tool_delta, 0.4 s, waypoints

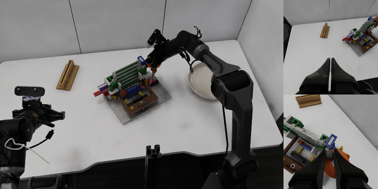R 36 858 771, -58 76 30, 45 -1 89, 16. L -289 744 461, 3 70 72, 100 0 -4, 0. Camera 1039, 0 82 57, 100 0 0

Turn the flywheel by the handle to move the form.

R503522503500499501496 L500500499500500499500
